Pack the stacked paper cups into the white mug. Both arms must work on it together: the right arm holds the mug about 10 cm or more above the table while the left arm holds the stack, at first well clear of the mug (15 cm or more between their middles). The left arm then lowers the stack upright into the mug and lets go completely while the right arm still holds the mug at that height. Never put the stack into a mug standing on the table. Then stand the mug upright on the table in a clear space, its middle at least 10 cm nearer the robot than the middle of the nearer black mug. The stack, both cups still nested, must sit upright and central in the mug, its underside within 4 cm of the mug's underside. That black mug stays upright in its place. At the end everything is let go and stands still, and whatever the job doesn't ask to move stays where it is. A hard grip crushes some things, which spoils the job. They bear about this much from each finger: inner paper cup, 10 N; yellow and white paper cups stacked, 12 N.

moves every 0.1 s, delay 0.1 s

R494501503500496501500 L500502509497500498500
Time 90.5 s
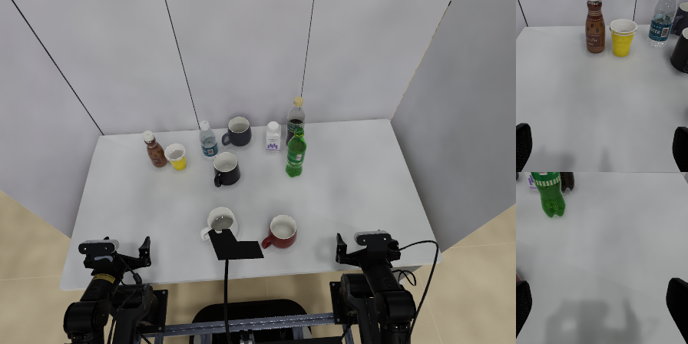C557 R562695330495550587600499506100 L412694326498549587600502502100

R487503506500491502500 L500503519495500497500
R478505511500486504500 L501505532492499495500
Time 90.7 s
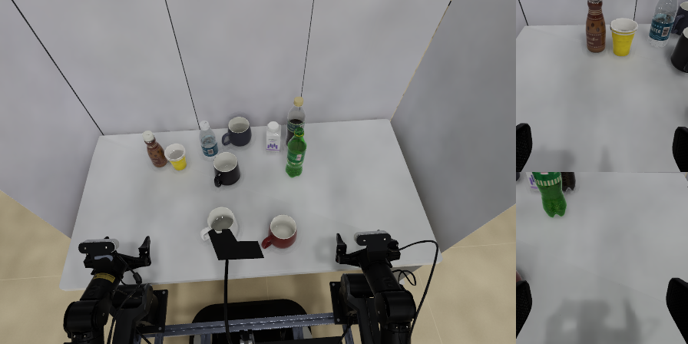C557 R562695330493550586600500508100 L412694327498550586600501502100

R471505515500482505500 L502507540490499494500
R477503513500486504500 L502505532493499495500
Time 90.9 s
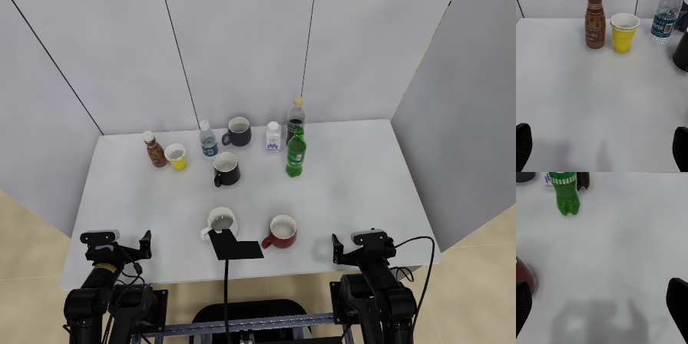C557 R558696332485550585599502516100 L411695332499555584600499503100

R476503513500486504500 L504505533494497496500
R474504514501484504500 L506505537493495496500
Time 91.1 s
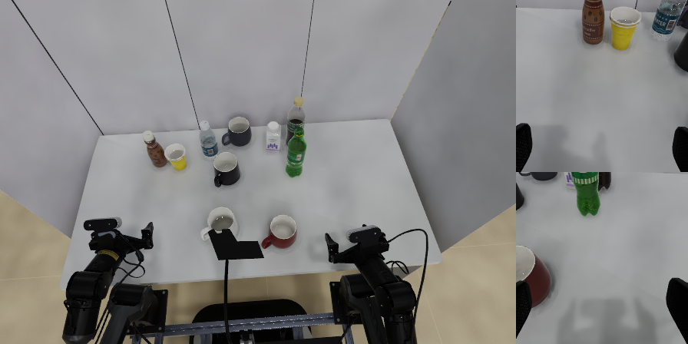C557 R554697333476550583597504525100 L411697338500559581600496503100

R475504513501485504500 L507505536493496496500
R472503514502485504500 L508503538494494497500
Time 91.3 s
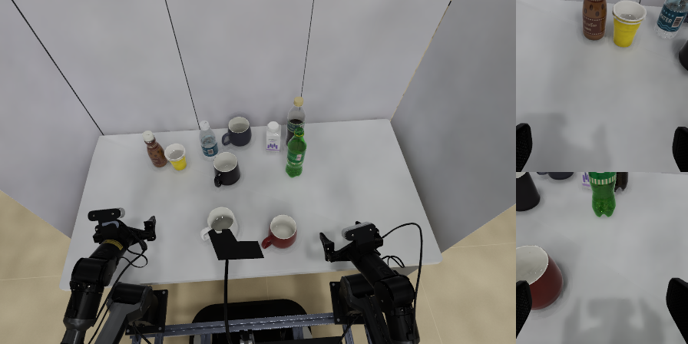C557 R550698335468549581594507534100 L412699343499563577600494506100

R469503515502484505500 L510502541495493498500
R471503514502485504500 L510501537496493498500
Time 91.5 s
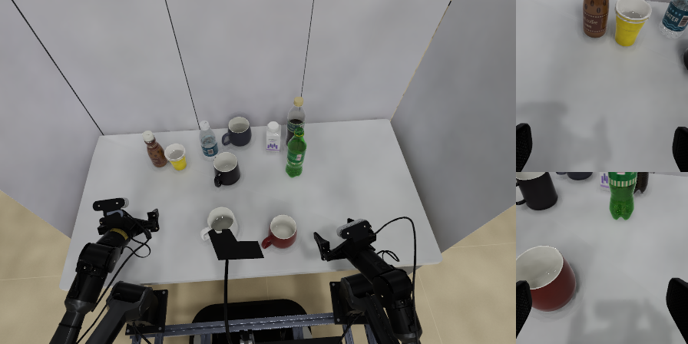C557 R545699337460549578591508541100 L413700349498567574599493510100

R467503513503485505500 L511502538497492499500
R463504514503484505500 L513503540497491499500
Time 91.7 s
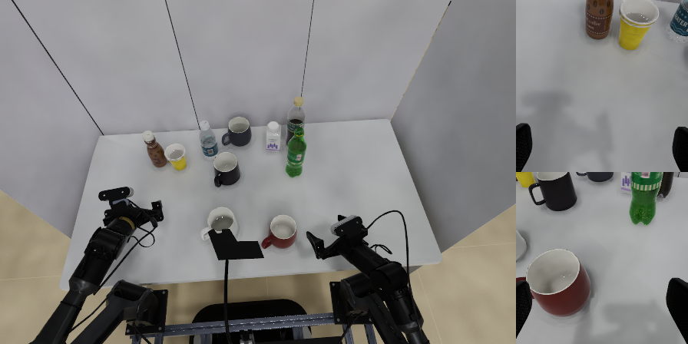C557 R540700339451547574586511550100 L414701355495570572599493514100

R466504513503486505500 L512503537498491499500
R464503513504487504500 L513503535499491499500
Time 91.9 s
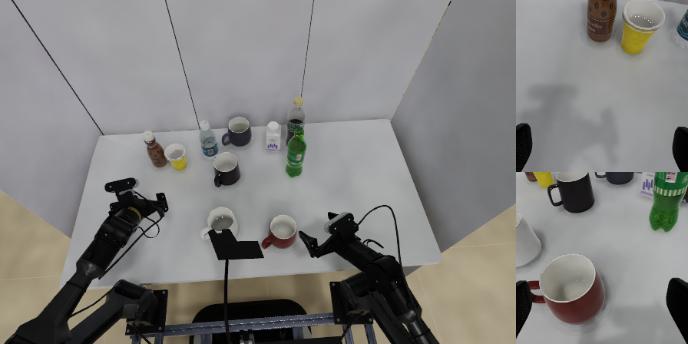C557 R534701340443545569581513558100 L415702361491571569598494520100

R462503513504488504500 L514504535499491500500
R459503513505489504500 L514504536499491500500
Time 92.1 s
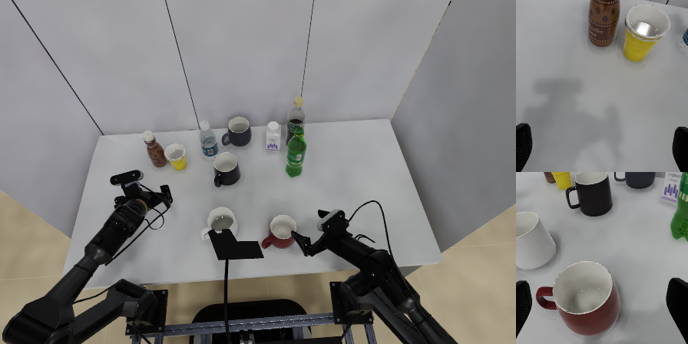C557 R528702342437543564575514565100 L416703366487572568597494525100

R458503512505491503500 L514505537500490501500
R457503511506493502500 L514507537500489502500
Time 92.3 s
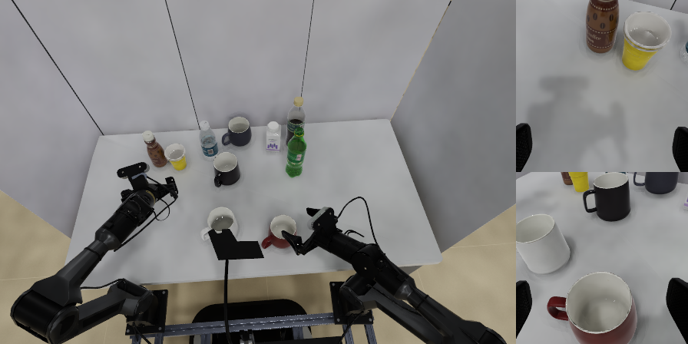C557 R521703343431541560570514570100 L418704372484573566595494530100

R459502510506495501500 L513507535500489502500
R459502508506498500500 L512507533501489503500
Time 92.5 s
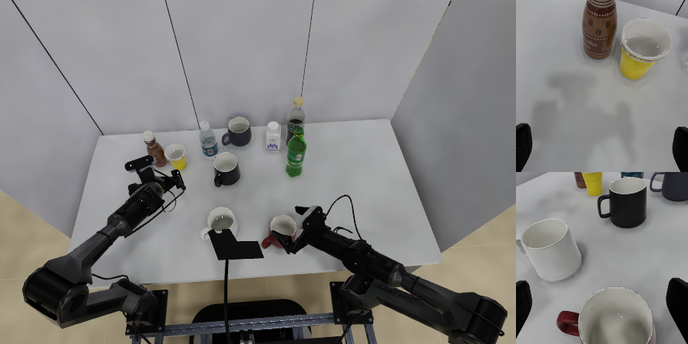C557 R513704344427539557565513575100 L420706379479573565593495535100

R459502507506501500500 L512507533501488503500
R458500508507502499500 L512508533502488503500
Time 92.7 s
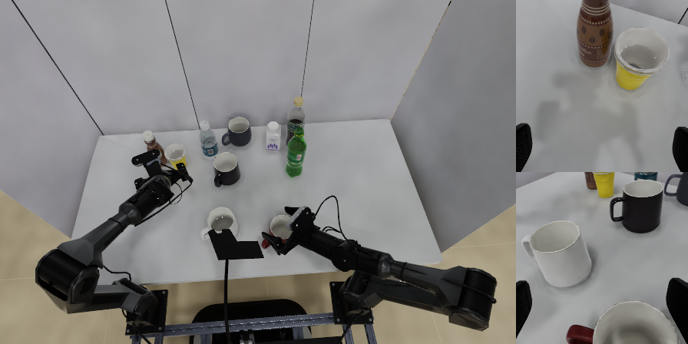C557 R506706344426538555563512577100 L423707385475573564591496540100

R472497507506503500500 L508505522502491503500
R471497505506503500500 L508505522502492503500
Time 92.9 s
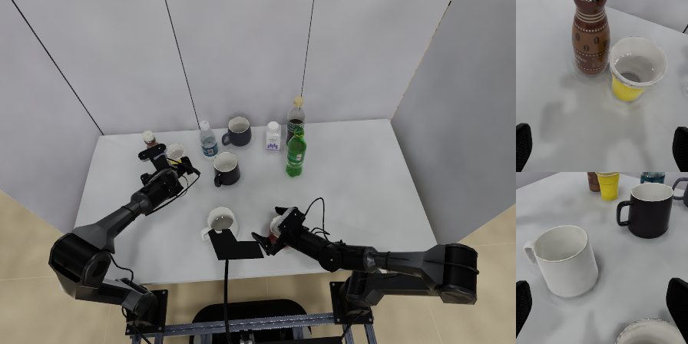C557 R500707344427538557564509576100 L424709390470572563589497546100

R466501502506504500500 L510506525503491504500
R461501502506505500500 L511507528503490504500
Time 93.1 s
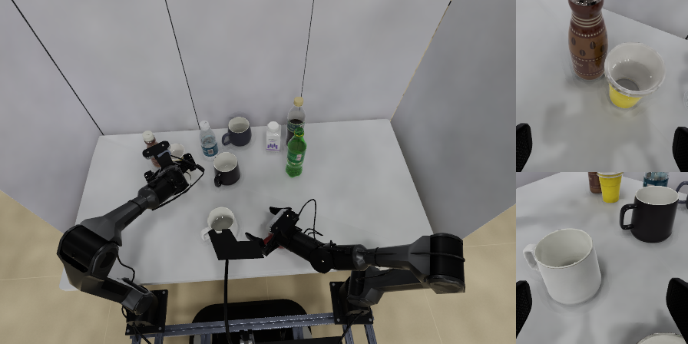C557 R495708344428537558565507576100 L425709393466571562587498550100

R470501502505504500500 L509506522503492504500
R476501503505505501500 L507504518503493504500
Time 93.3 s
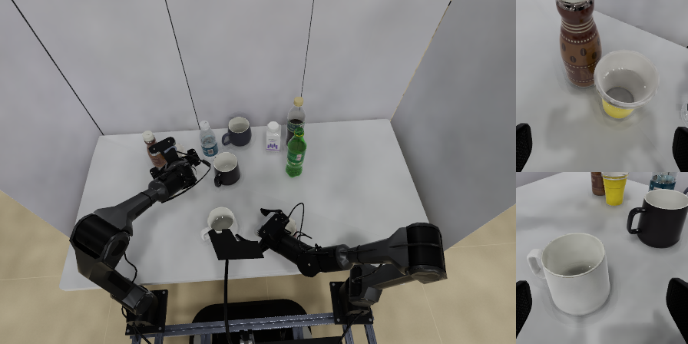C557 R489709344429536561566504575100 L427711398462569561584499554100

R478503502505505501500 L506503516503494504500
R479504501504505502500 L506503515503494503500
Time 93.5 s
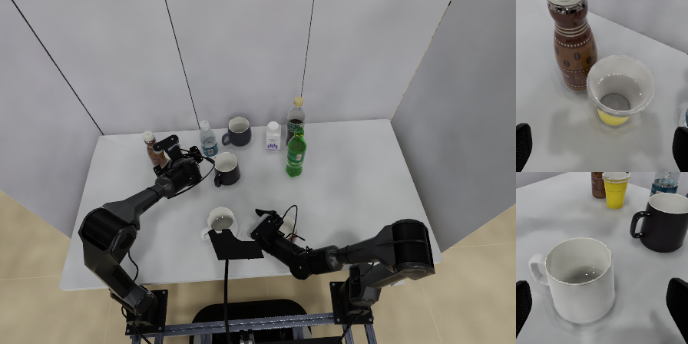C557 R485710344431535563568502574100 L428712401459568561582499557100

R483503501503504502500 L505503513502495503500
R486501501503504502500 L505502510502495503500
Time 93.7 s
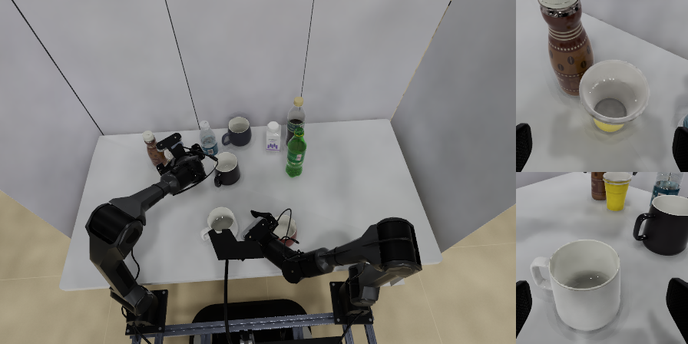C557 R482711344432534565569500572100 L429713404456567560581500559100

R488500501502503502500 L504501508501496503500
R489500501502503502500 L504501507501497502500
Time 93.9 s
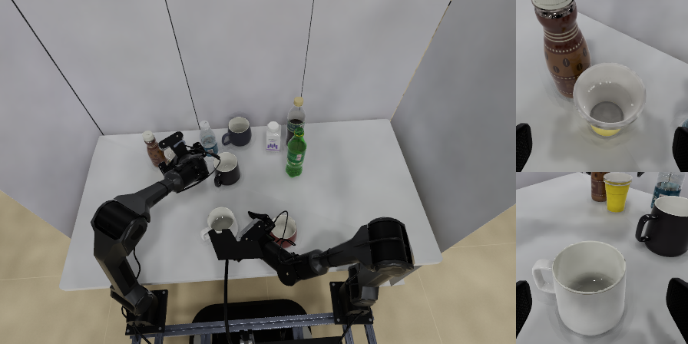C557 R480712343433533566570500571100 L429713405454566560579500561100

R490501501502503502500 L503501506501497502500
R490501501502503502500 L503501506502497502500
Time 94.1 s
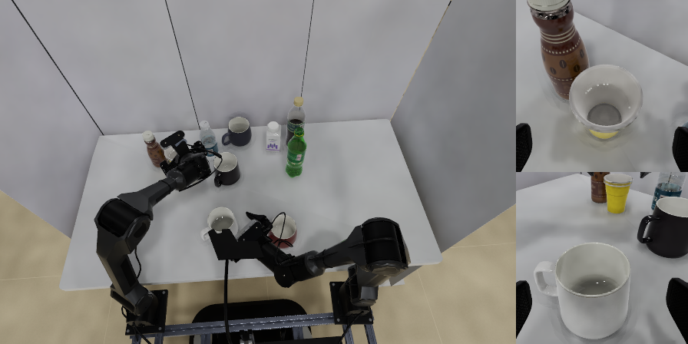C557 R478712343433532567571499571100 L429714407453566559579500562100

R491500501502503502500 L503501506502497502500
R493499501 L503500504501498502500
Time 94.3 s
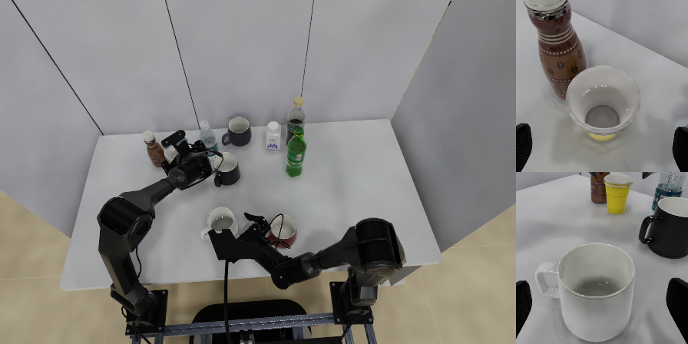C557 R477713343434531568572499570100 L430714408452565559578500563100

R496498502 L502499502
R498498502 L502499501
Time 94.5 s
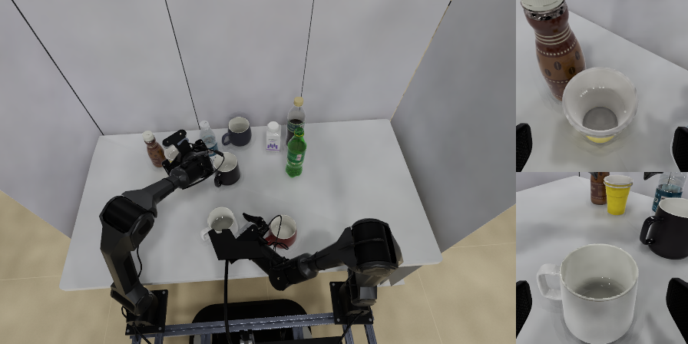C557 R476713343434530569572499569100 L430714408451564559577500563100

R498498501
R498498501
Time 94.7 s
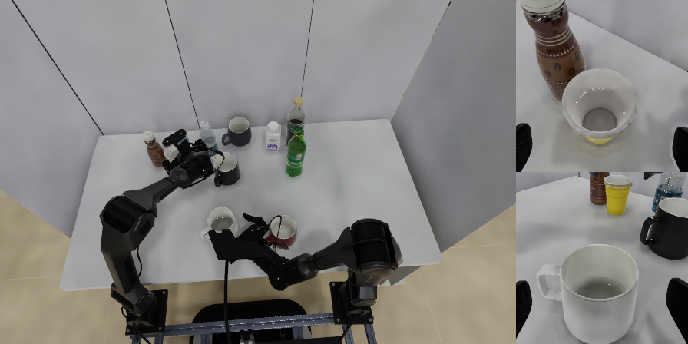C557 R476713343434530569572499569100 L430714409451564559577500564100

R498498501
R499498501
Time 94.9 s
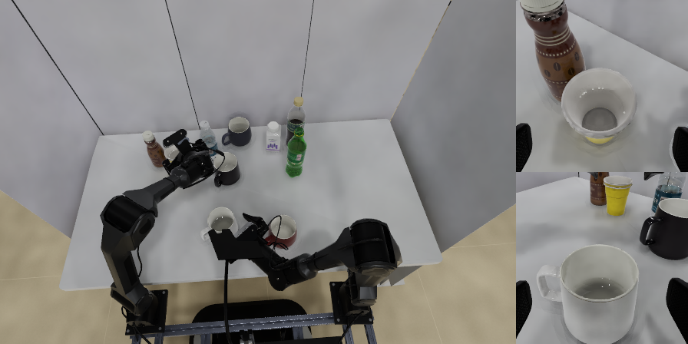C557 R476713343434530569572499569100 L430714409451564559577501564100

hold
hold
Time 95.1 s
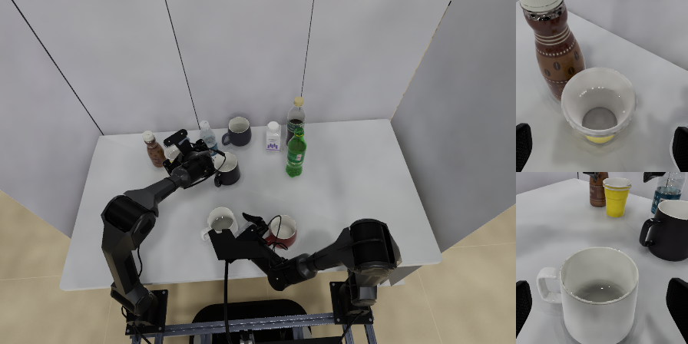C557 R476713343435529570573499569100 L430714409450564559577501564100

hold
hold
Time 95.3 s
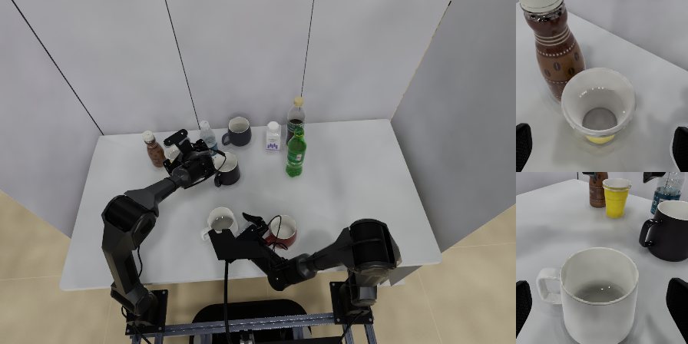C557 R476713343435529570573499568100 L430714409450564559577502564100

R497512503 L495504504
R495523505499500499500 L491508508501499500500
R492533508 L487513513
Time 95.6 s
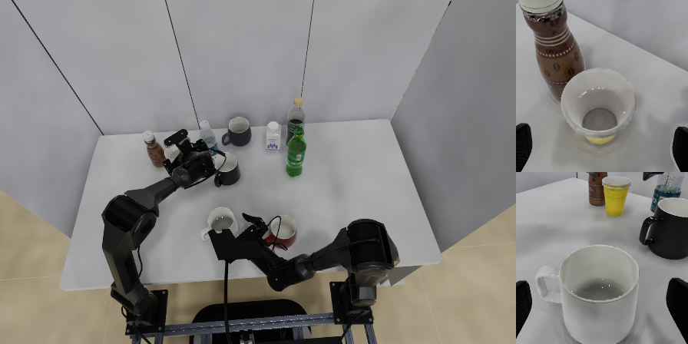C557 R475715343435530570573499568100 L430714409450563559577502564100

R491534511 L485515516
R492528510 L487514514
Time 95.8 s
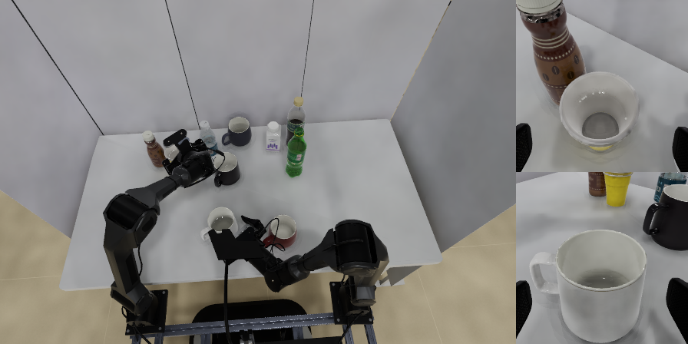C557 R474721345436531570573499568100 L428716411449563559576502565100

R489519512 L489512513
R488512514 L491511512
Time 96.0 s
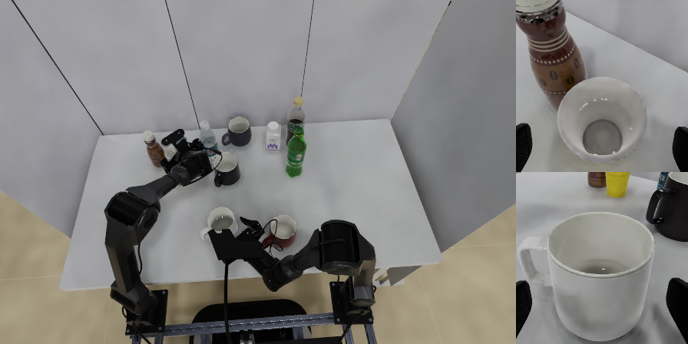C557 R473726346436532570573499568100 L426719413448563558576502565100

R489508514 L492510511
R492505510 L494507509
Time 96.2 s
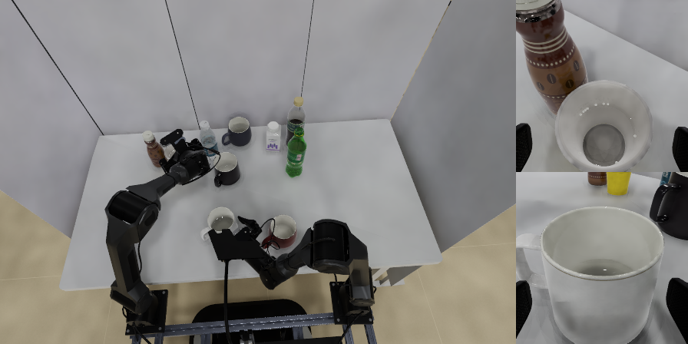C557 R471729348436531570573499568100 L424720414448563558576502565100

R493502509 L495505508
R494501508 L496504507
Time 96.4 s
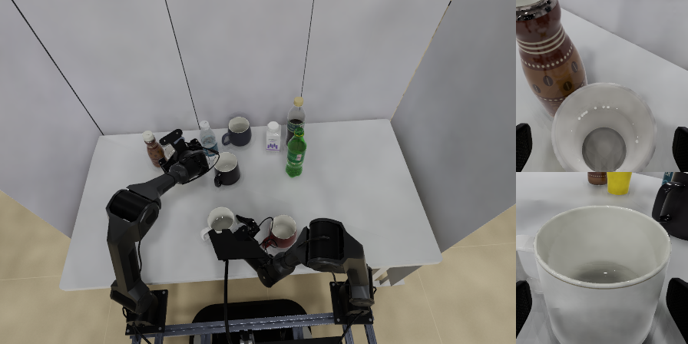C557 R469730350435531570573499568100 L423722415448563558576503565100

R494500509 L496504507
R494501508 L496504506
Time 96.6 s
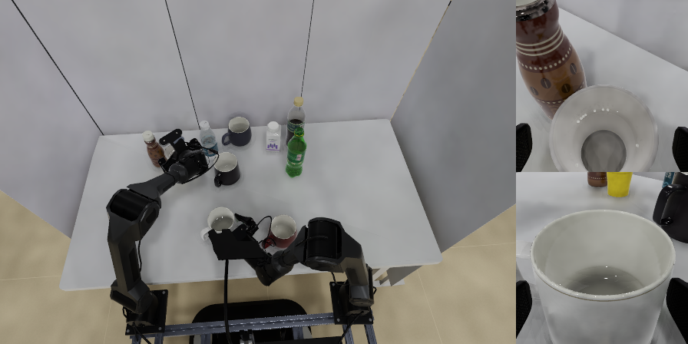C557 R468730351435530570573500568100 L423722416449563558576502565100

R494502508 L496504506
R494503507 L496503506
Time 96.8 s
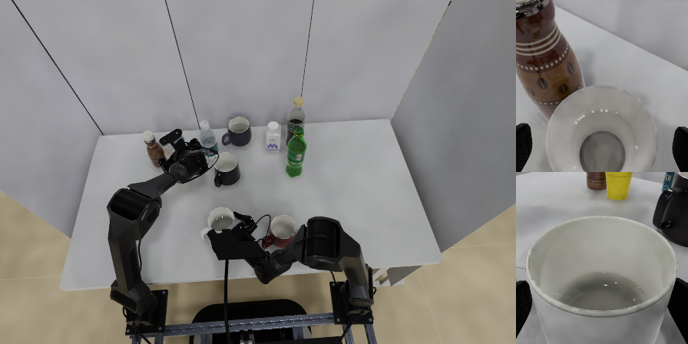C557 R467729352435529570574500568100 L423723416449563558576502564100

R496504505 L496503506
R498504503 L498501504
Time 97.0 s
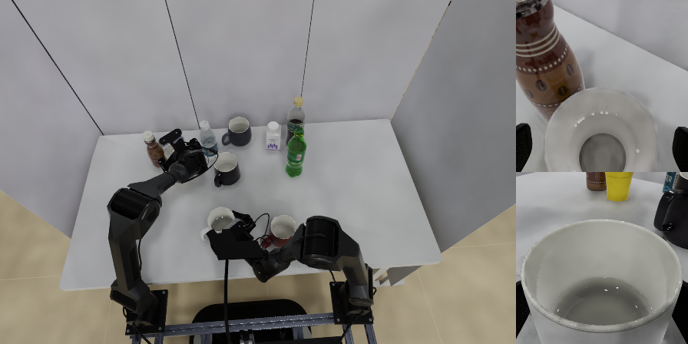C557 R466729353435529570574500568100 L422723417449563558576502564100

R499503501 L498501503
R500502501 L499501503
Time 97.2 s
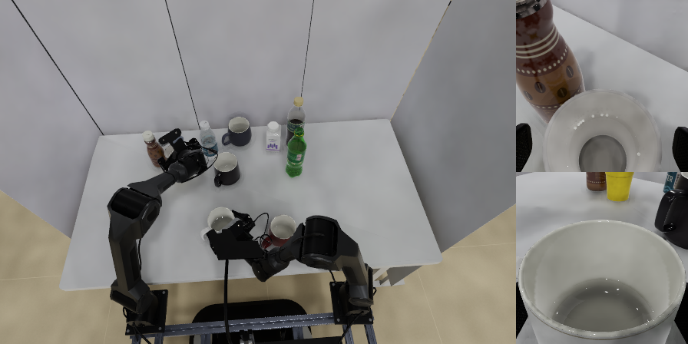C557 R466730354435529570574500568100 L422724417449563558576502565100

R500502501 L499500503
R500502501 L499500502
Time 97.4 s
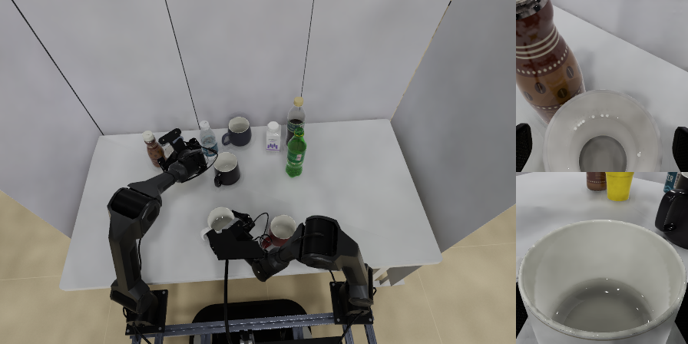C557 R466730354435530570574500568100 L422724418449563558576502565100

L499500502
hold
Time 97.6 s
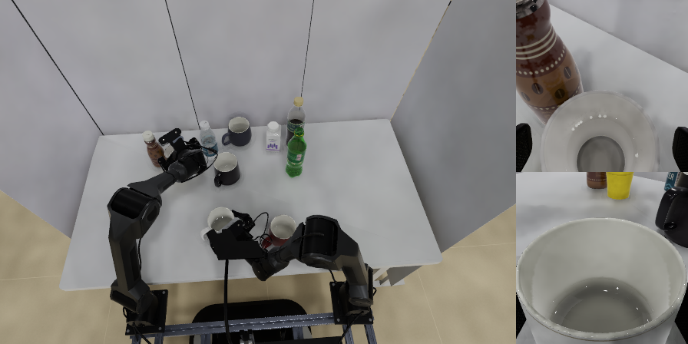C557 R466730354435530570573500568100 L422724418449563559577502564100

hold
hold
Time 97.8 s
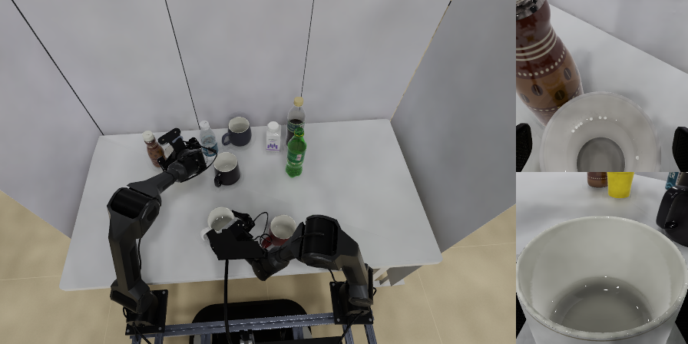C557 R466730354435531570573500568100 L421724418450563559577501564100

hold
hold
R500499500501500501460 L500500500500500500471
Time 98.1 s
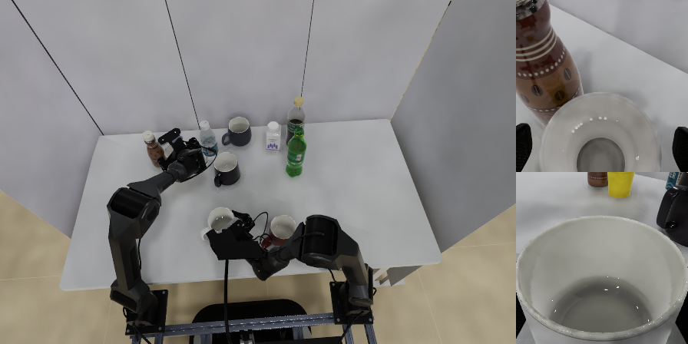C557 R466731354435531570573499568100 L421724418450563559577501564100

R500499500501500501460 L500500500500500500471
R500499500500500501471 L500500500500500500485
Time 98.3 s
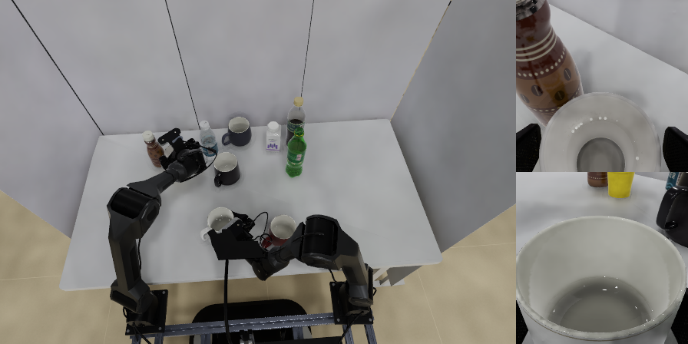C557 R466731354435531570573499568090 L421724418450563559577501564079

R500500499501500501471
R500500499501500500471
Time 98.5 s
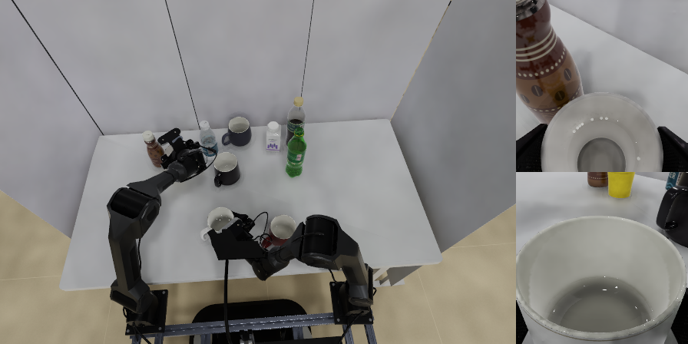C557 R466731354435531570573499568090 L421724418450563559577501564073

hold
R501488500500500500490 L500489500
R502477500 L500477500
R499467498500494501490 L502464495500503500500
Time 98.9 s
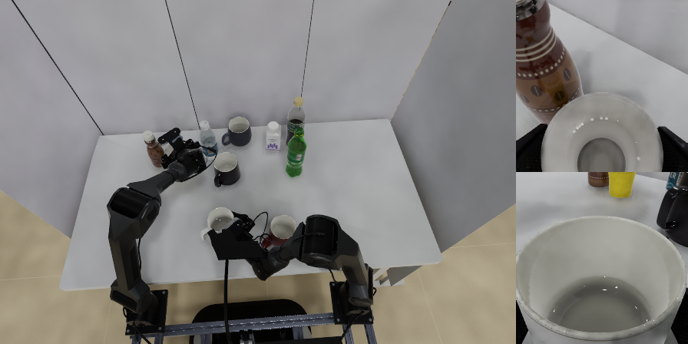C557 R466730353435532569572499569090 L422723418450564559577501564073

R496457498501490503490 L502454489501505501500
R492456499502487504490 L504451482501509501500
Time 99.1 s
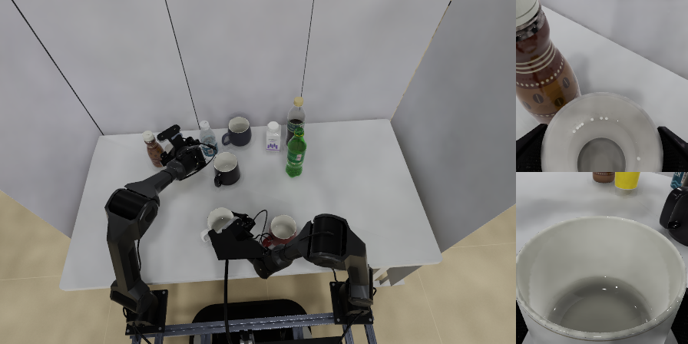C557 R466728352433535566570499572090 L422719418451564559578501563073

R489459498503485504490 L508454476501512501500
R489464497503485504490 L510461474500513501500
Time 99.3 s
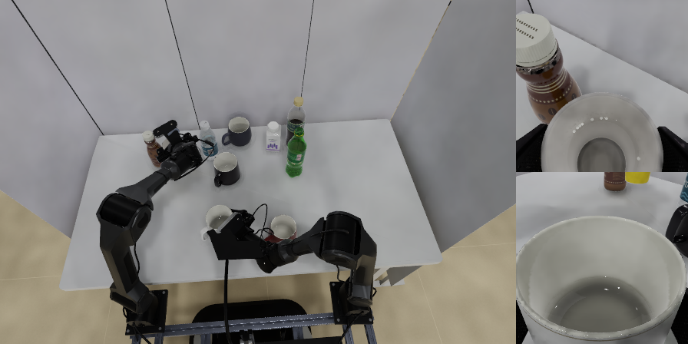C557 R465723352428535560564500577090 L422710416454563562581500559073

R488466497503485504490 L513465472500515501500
R487464497502485505490 L515465471500516500500
